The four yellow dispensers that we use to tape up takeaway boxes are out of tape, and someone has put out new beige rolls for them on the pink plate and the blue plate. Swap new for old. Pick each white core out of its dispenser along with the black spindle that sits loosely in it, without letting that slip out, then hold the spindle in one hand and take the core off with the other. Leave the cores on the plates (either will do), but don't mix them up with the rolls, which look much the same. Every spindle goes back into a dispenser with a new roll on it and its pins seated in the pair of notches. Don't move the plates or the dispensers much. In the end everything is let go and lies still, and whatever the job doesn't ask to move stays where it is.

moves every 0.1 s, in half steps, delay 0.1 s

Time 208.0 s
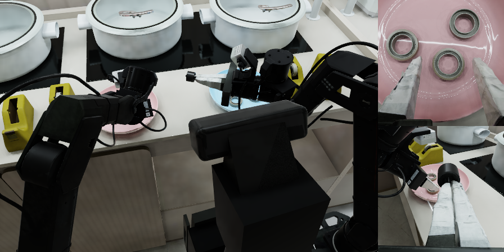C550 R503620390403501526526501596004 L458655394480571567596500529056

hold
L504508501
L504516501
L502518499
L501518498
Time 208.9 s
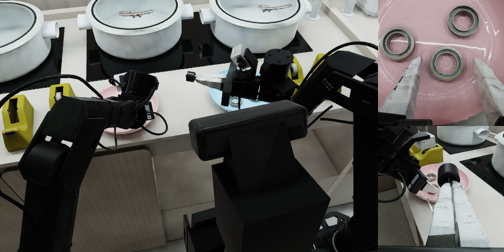C550 R503620390403501526526501596004 L459658395480570568596500528056

L501518498
L501512498
L500506500
hold
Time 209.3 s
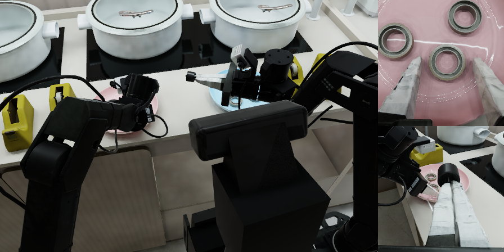C550 R503620390403501526526501596004 L459660394480571568596500528056

hold
hold
hold
hold
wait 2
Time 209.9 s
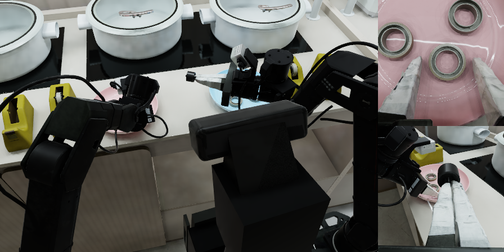C550 R503620390403501526526501596004 L459660394480571568596500528056

hold
L498504499
L498506499
L498504499
hold
L498504499498500499460
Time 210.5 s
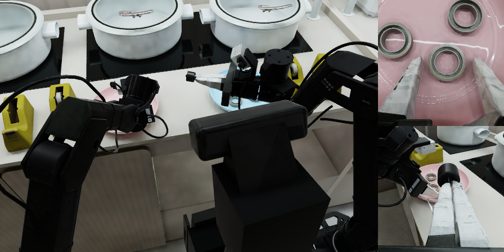C550 R503620390403501526526501596004 L459660395480571568596500528056

L498502499498500499460
L500502500500500500460
L499504498500500500461
L498502499500500500461
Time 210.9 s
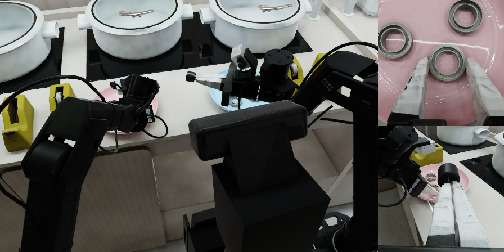C550 R503620390403501526526501596004 L459660395480570568596500528040

L499502498498500499461
L500502500
hold
hold
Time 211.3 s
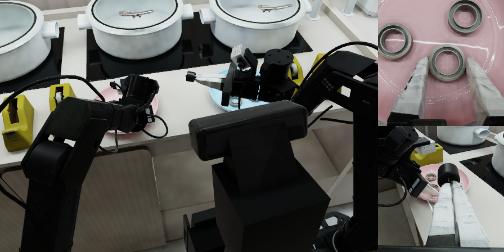C550 R503620390403501526526501596004 L459660395480570568596499528040

hold
L500472500501500496490
L499442502503500490490
L499422502506502479490
L500404508513502470490
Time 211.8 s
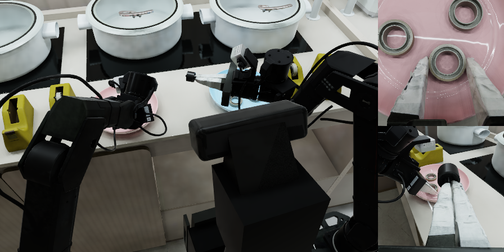C550 R503620390403501526526501596004 L460656394486574566596494527040

L502404509514502466490
L507414506510502463490
L516436502510504463490
L520450502510504463490
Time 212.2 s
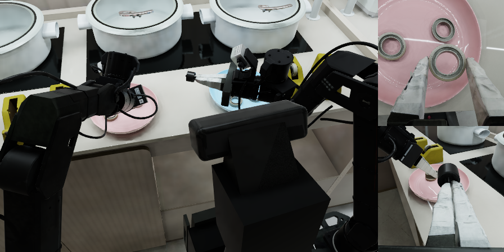C550 R503620390403501526526501596004 L461644394504572570593472524040

L525460501510504463490
L524464503508504463490
L524464503508504463490
L524462503510504463490
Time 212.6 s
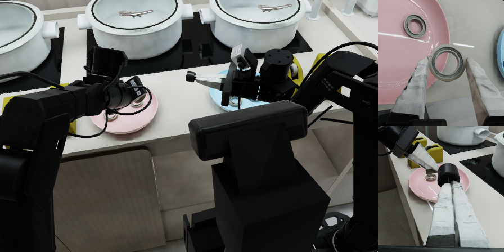C550 R503620390403501526526501596004 L467638394525565572582447520040

L525464501510504463490
L525466501510504463490
L524466503510504463490
L525466501508504463490
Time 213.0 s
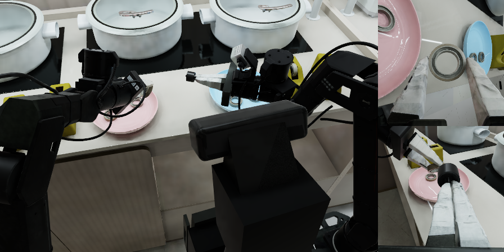C550 R503620390403501526526501596004 L473633394543553573565426515040

L525470501508504463490
L524474503508504463490
L527474501508504463490
L529472500508506463490
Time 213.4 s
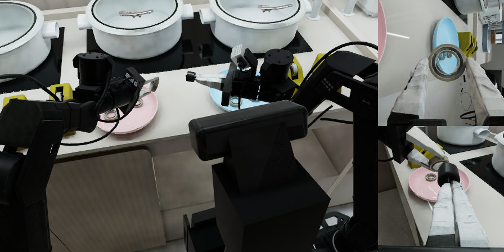C550 R503620390403501526526501596004 L479626395559533574540409509040

L532476499508506465490
L532474499508506465490
L537476496507506467490
L537482494508504473490
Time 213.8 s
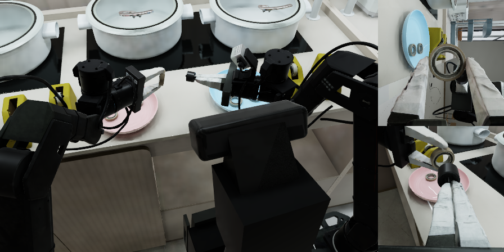C550 R503620390403501526526501596004 L484622395567516572518402505040

L533486493507502477490
L520490495504502487490
L516494496504502495490
L516490496504500495490
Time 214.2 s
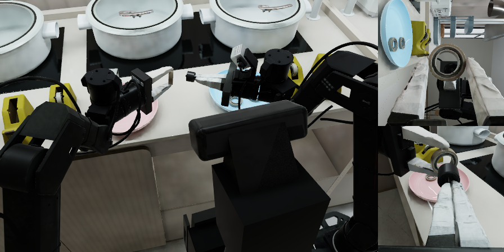C550 R503620390403501526526501596004 L489621394570506571505400503040

L520490495504500495490
L521492493504500495490
L518492495504500495490
L516492494504500495490
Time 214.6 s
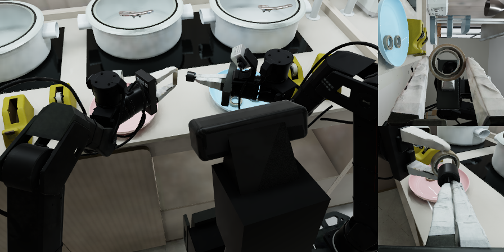C550 R503620390403501526526501596004 L492621393570503571503400502040

L512492495
L507492498
L504492499
L502490499
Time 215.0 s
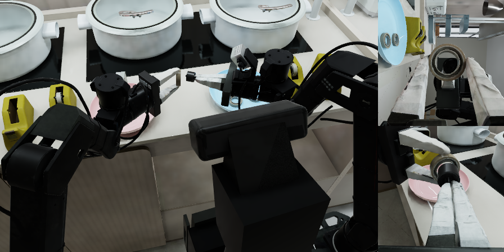C550 R503620390403501526526501596004 L494621393570502571501400502040

L502490499
L502488499
L502488499
L502492499
L500494500
hold
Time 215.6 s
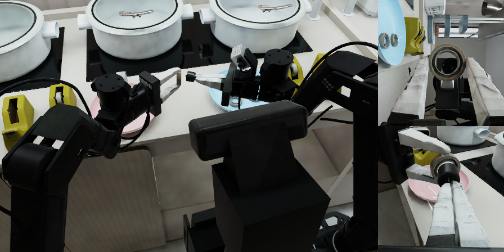C550 R503620390403501526526501596004 L494621393570501571501400501040

hold
L503496497
L509490492
L513490491
L513490489
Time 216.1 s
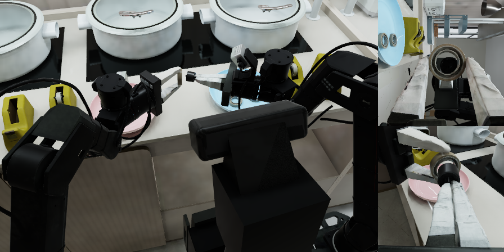C550 R503620390403501526526501596004 L495620392570501571501400501040

L506496493
hold
hold
hold
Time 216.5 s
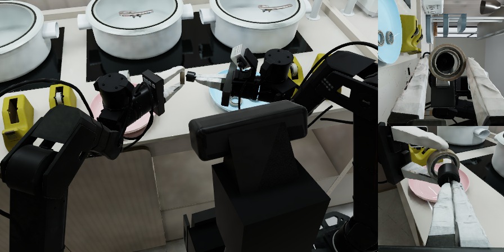C550 R503620390403501526526501596004 L496618391570501571501400500040

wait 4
L497506503
L496512505
L496514505
L501508502
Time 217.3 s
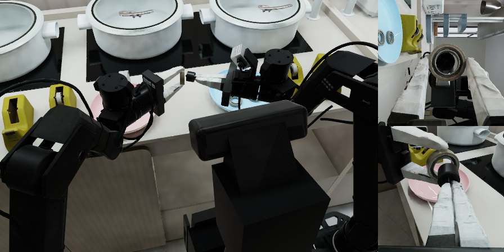C550 R503620390403501526526501596004 L496619391570501571501400501040

L508504500
L515500498
L515498498
L513500504
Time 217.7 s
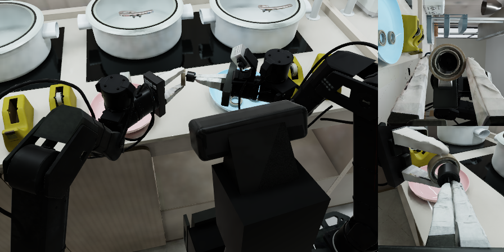C550 R503620390403501526526501596004 L497620391570501571501400501040

L509500511
L509502513
L509504513
L506504510500516500490
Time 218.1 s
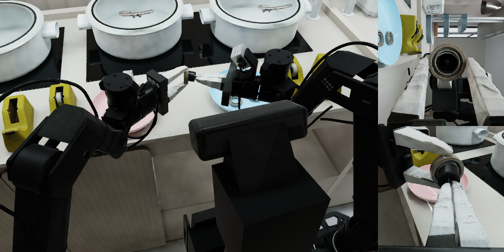C550 R503620390404501527527501596004 L499619392570501571501400500040

R497500495 L504504507500530500490
R497500497 L498504508498534499490
L499504510498534499490
L500502506500518500490
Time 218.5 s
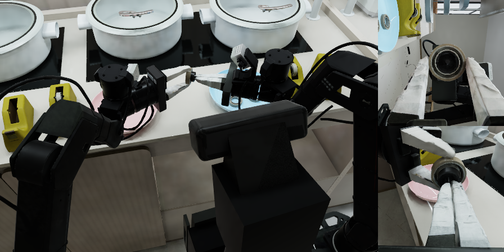C550 R503620390404500526526501596004 L501619392586501551500400501040

L501502502
L505500495502498499490
L506496493
L505498495
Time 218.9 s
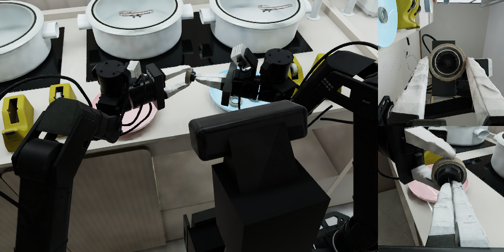C550 R503620390404500526526501596004 L501619392586500550500400500040

L505500497
hold
hold
L502502501500500500517
L502502501500500500517
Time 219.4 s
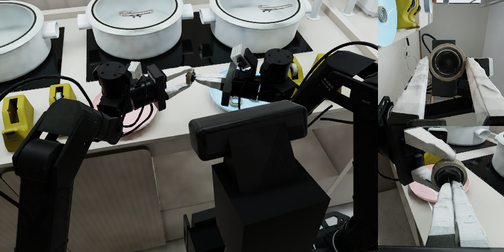C550 R503620390403501526526501597004 L501619391586500550500400500041

L502500501500500500514
hold
hold
hold
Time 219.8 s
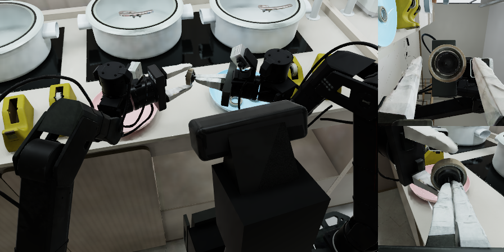C550 R503620390403501526526501597004 L501619391586500550500400500056

hold
L495500496504500514500
L492500491509498526500
L489492488510498532500
L487484488511498534500
L485484487511498534500
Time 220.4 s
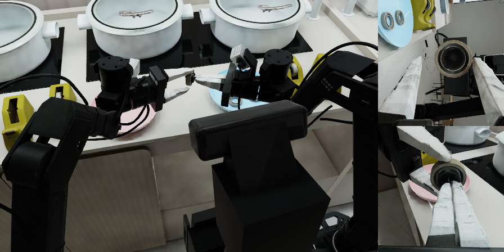C550 R503620390403501526526501597004 L500621390585514551519402495056

L487484488512498532500
L489482488514498533500
L491480489513498535500
L493480488511498534500
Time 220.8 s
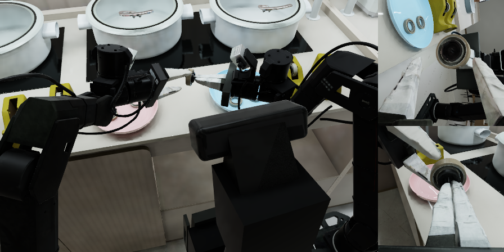C550 R503620390403501526526501597004 L497620388578530555543411488056

L493478488513498535500
L495480488513498535500
L497480489513498535500
L499482487513500535471
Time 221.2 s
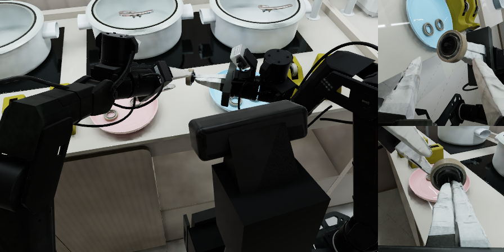C550 R503620390403501526526501597004 L495618386566546560567428481056

L501482488511500534471
L503484488511500534483
L505484489514500533500
L507486490514500533500
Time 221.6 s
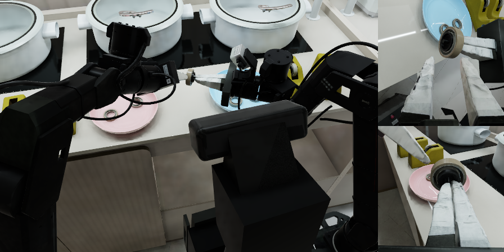C550 R503620390403501526526501597004 L495616385554555564582447477028

L509488490511498534500
L512490493511500534500
L514492494511500534500
L513502499510500536500
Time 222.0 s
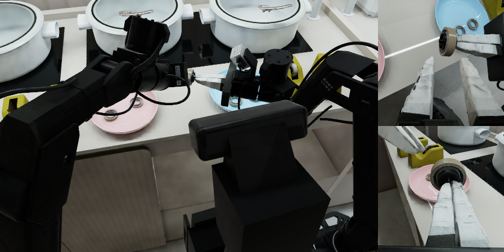C550 R503620390403501526526501597004 L496612383536560571593474475028

L516508501510500536500
L515510504510500532500
L516512502507500527500
L510508503502500515500
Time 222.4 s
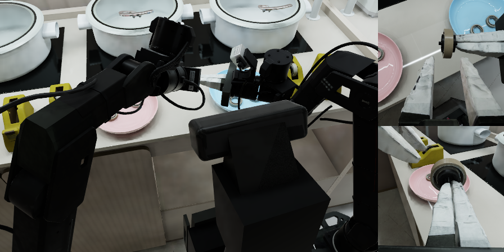C550 R503620390403501526526501597004 L498613384521561576597498475028

L506506502
hold
hold
hold
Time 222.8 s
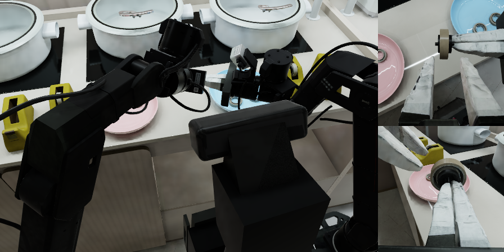C550 R503620390403501526526501597004 L499614384520562576597499475028

hold
L496508505
L497510510
L498512514
L499510510
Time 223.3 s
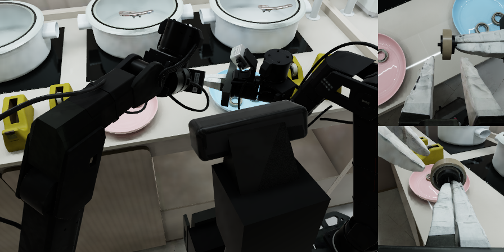C550 R503620390403501526526501597004 L499615384520562576597500475028

L501510511
L501508511
L501510511
L502508509
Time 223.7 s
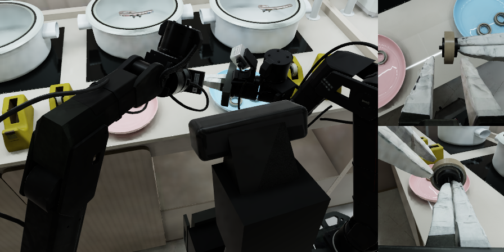C550 R503620390403501526526501597004 L499617386520562576597500475028

L501502504
hold
hold
hold
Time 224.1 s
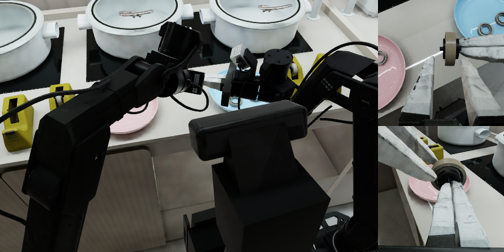C550 R503620390403501526526501597004 L499618387520563576597500475028

L505498497
L507498496
L507498496
L507496496
L505496497
L502498499
hold
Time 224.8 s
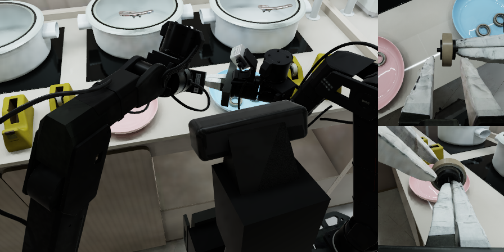C550 R503620390403501526526501597004 L500617387520562576597500474028

hold
L502500499500500500473
L502500499500500500473
L501500498500500500486
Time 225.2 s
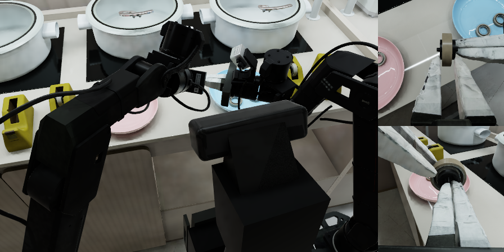C550 R503620390403501526526501597004 L500617387520562576597500474012

L501500498500500500491
L500500500500500500491
L500500500500500500491
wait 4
R500500500500500500514
R500500500500500500514
R500500500500500500510
